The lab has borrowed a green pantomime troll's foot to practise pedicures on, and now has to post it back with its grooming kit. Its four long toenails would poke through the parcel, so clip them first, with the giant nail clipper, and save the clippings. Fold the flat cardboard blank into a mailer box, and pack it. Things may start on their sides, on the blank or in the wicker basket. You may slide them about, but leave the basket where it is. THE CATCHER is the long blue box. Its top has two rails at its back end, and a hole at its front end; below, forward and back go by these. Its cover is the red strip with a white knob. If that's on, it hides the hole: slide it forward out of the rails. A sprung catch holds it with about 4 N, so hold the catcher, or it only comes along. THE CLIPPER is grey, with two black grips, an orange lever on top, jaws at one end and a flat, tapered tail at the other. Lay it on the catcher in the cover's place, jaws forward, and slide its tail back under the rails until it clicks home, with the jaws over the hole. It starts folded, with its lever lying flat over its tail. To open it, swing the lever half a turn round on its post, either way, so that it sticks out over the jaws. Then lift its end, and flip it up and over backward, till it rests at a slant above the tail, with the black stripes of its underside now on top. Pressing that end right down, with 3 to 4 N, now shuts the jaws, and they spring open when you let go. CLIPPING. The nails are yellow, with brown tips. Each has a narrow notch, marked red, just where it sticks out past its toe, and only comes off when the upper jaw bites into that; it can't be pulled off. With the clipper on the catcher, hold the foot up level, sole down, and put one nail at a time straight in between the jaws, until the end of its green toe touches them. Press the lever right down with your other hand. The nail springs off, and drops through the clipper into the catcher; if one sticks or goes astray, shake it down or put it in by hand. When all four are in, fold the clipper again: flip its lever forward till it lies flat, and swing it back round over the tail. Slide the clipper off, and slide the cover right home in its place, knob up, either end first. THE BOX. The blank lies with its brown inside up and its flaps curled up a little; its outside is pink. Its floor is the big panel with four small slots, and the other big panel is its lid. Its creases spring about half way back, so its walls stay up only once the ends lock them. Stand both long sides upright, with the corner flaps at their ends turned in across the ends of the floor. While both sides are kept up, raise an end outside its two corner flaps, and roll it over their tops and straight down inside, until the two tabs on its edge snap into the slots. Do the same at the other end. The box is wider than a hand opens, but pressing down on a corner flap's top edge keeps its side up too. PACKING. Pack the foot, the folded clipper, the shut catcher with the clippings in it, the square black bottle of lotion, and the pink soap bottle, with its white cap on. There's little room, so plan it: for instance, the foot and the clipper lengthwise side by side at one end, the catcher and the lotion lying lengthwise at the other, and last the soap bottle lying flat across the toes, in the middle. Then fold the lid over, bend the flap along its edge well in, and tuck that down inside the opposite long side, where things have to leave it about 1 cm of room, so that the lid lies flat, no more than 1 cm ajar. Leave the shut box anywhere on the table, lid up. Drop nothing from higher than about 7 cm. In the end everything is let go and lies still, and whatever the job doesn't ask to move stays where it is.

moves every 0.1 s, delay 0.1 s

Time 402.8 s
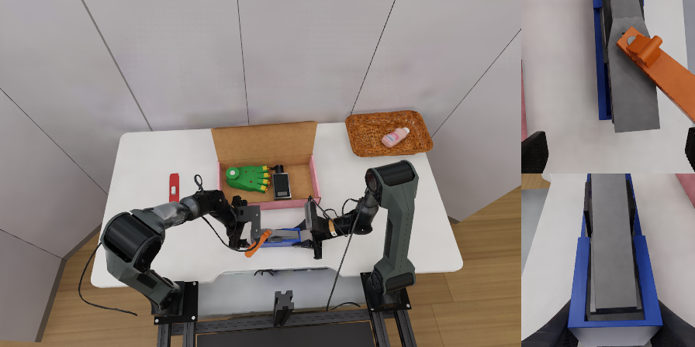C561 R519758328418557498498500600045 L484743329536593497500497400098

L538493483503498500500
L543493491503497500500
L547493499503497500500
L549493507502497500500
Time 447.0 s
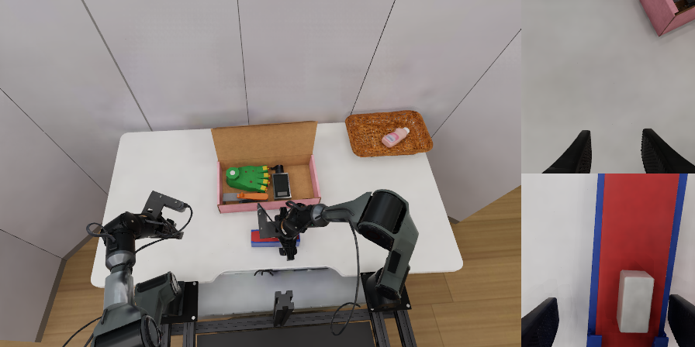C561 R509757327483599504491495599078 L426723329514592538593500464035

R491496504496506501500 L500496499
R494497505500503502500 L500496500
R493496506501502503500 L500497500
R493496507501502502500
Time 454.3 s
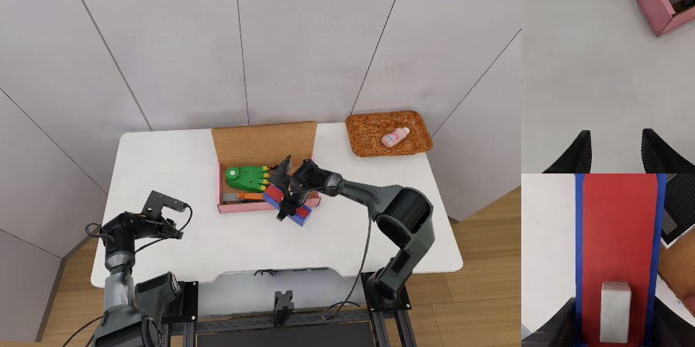C561 R517735348489599507562501579046 L426722329514591538593500464035

R509493535503525502490
R510493534504525502490
R510492534504525501490
R510492534504525501490
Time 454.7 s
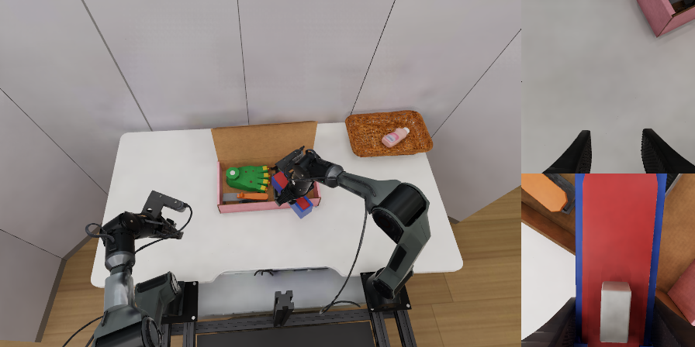C561 R521735357492599509581501559046 L426722329514591538593500464035

R510492535504525501490
R510493534504525501490
R506493526504518501490
R505492523504515501490
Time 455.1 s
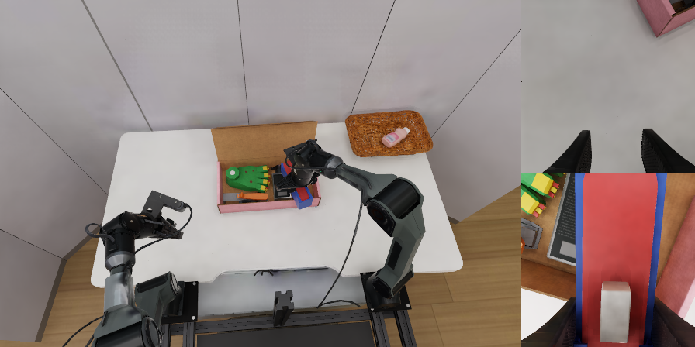C561 R524735366496599511593500536046 L426722329514591538593500464035

R505492523504514501490
R505492523504514501490
R505492520504512501490
R504492518504510501490
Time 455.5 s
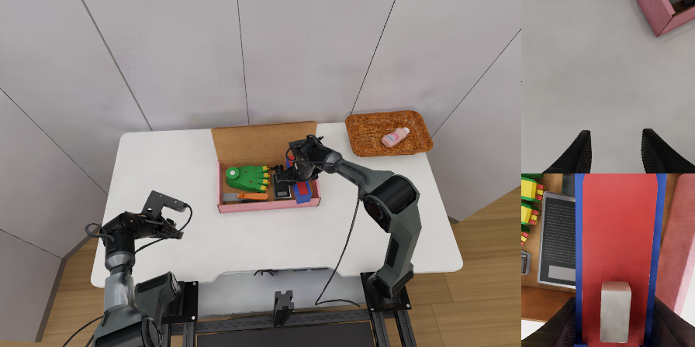C561 R526736370498599512597499523046 L426722329514591538593500464035

R503491517504509501490
R503491518504509501490
R503492518504509501490
R503492518505509501490
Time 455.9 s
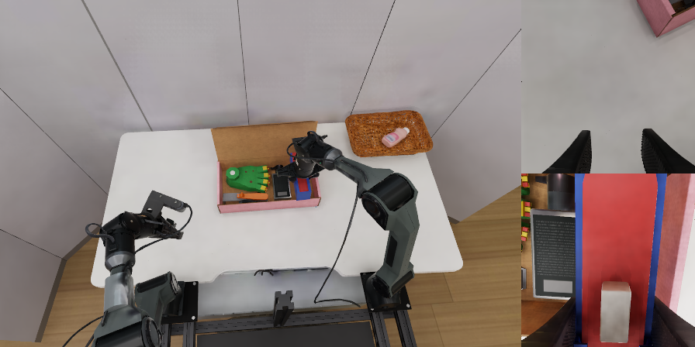C561 R527736373499599512599499514046 L426722329514591538593500464035

R502492515505507501490
R501491512504504501490
R500491511504502501490
R499491510504502501490
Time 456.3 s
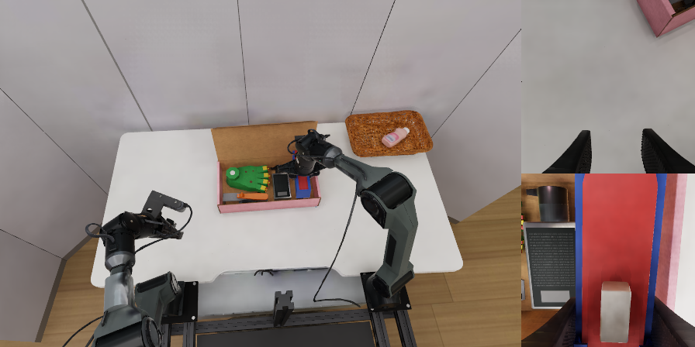C561 R528736375500599512600499508046 L426722329514591538593500464035

R499492509504502501490
R499492509504501501490
R498492509504501501490
R498492509504501501490
R499492509504502501490
R499491509504502501490
R498491509504501501490
R498491509504501501490
R498491510505501501490
R499492510505501501490
R499492510504501501490
R499492509504502501490
R499492509504501501490
R498491509505501501490
R498491509504501501490
R499492509504501501490
R499492509504502501490
R498491509504502501490
R498492509504501501490
R499492509504501501490
R499492510505501501490
R498491510505501501490
R498492509504501501490
R499492508504502502490
R498492509504502502490
R498492509504502502490
R498492508504501501490
R498492508504501501490
R498492508504502502490
R498492508504502502490
R498492508504502501490
R498492508504501501490
R498492508504501502490
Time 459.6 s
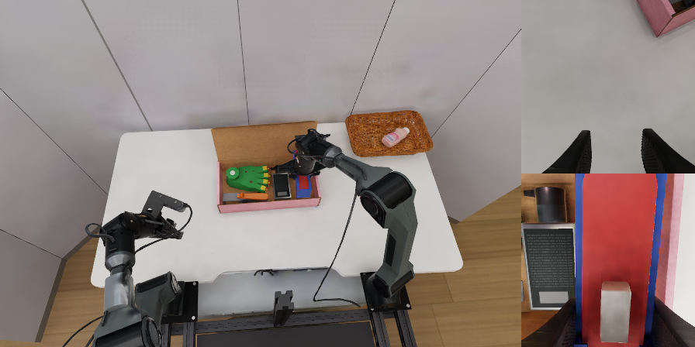C561 R528736375501599512600498508046 L426722329514591538593500464035

R499492508504501502490
R498492508504501501490
R498492508504501501490
R498492508504501502490
R498492508504502502490
R498492508504502501490
R498492508504501501490
R498492508504501501490
R499492508504501502490
R499492509504501502490
R498492508504501501490
R498492508504501501490
R498492508504501502490
R498492508504501502490
R498492508504501501490
R498492508504501501490
R498492508504501502490
R498492508504501502490
R498493509504500501490
R497495511504498501490
R497500511504498501490
R497504512504498502490
R497513512505499502490
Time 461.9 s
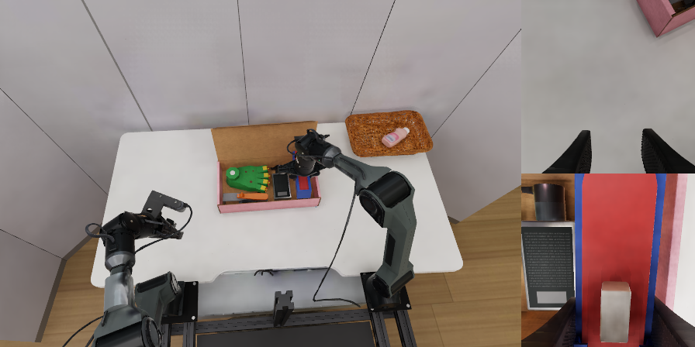C561 R528737375501599511600497509046 L426722329514591538593500464035

R497521512505499502490
R497525510505500502490
R498524509504500502490
R498518510505501502490
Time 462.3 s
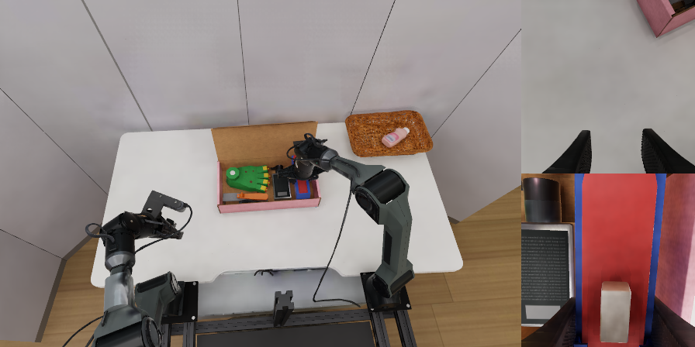C561 R528745375501599511599498511046 L426722329514591538593500464035

R497509510505501502490
R497506511505501502490
R497505511505501502490
R497505512505501502490
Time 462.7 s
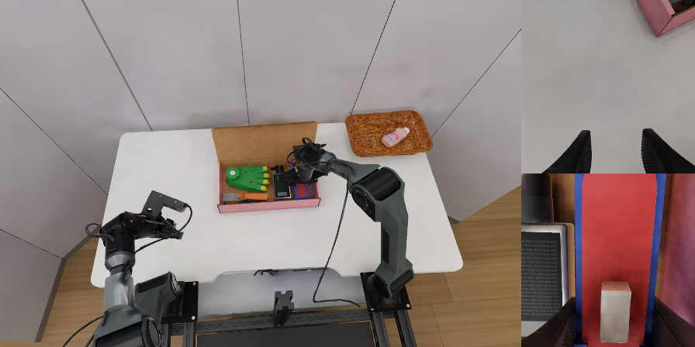C561 R528751375501599511599498511046 L426722329514591538593500464035

R498505511505501501490
R498501511505501501490
R498501511505501502490
R497501512505501502490
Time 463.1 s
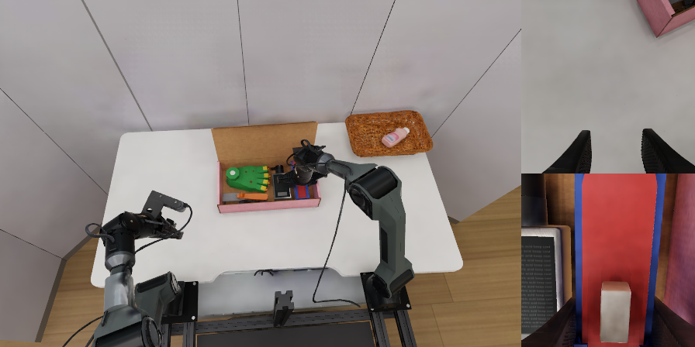C561 R528754376501599511599498511046 L426722329514591538593500464035

R497502513505501502490
R497501512504500502490
R497499511504500502490
R498498511504501502490
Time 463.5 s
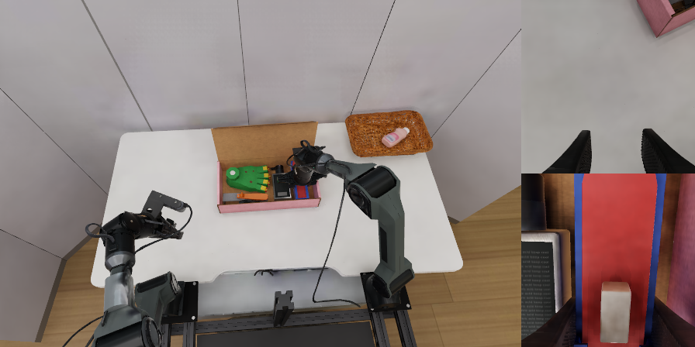C561 R528755376501599512599498511046 L426722329514591538593500464035

R498498510504501501490
R497498510504501501490
R497498510504501502490
R498498510504501502490
R497498510504500501490
R497498509504501501490
R497498509503501501490
R498498509503501501490
R498498509503501501490
R498498509503500501490
R497498508503500501490
R498498508503501501490
R498498508503501501490
R498498508503501501490
R498498508503501501490
R498498508503501501490
R498498508503500501490
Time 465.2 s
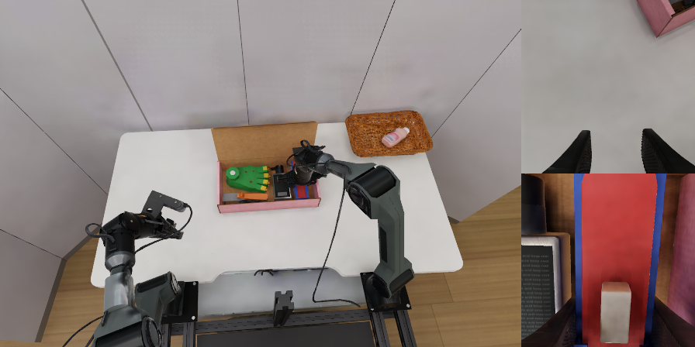C561 R528755377500599512599498511046 L426722329514591538593500464035

R498498507503500501490
R498497505
R498497505
R498497505
R498497505
R498497505
R498498506
R498498507
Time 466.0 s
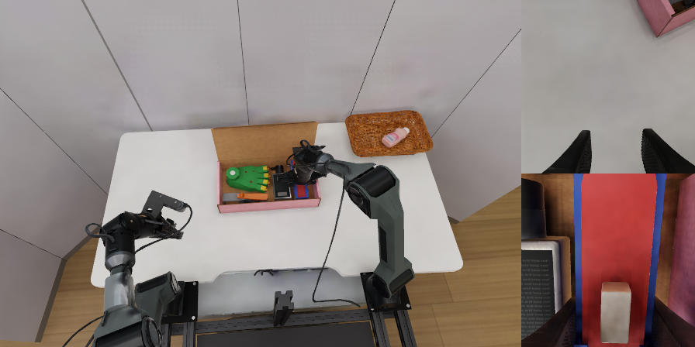C561 R528755378500599513599498510046 L426722329514591538593500464035

R498498507
R499498506
R499498506501500501514
R500498504501500501508
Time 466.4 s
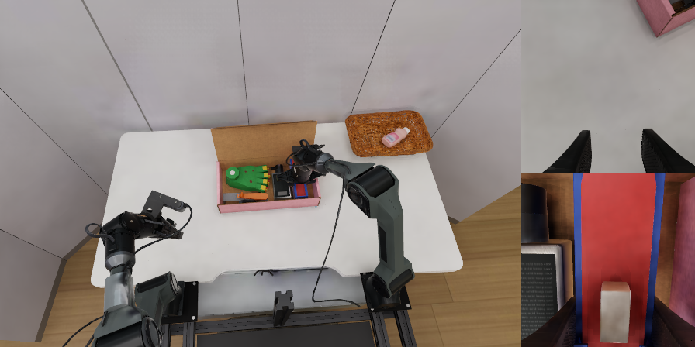C561 R528755379500599514599499510046 L426722329514591538593500464035

R500498504501500501506
hold
R501500498
R501500497
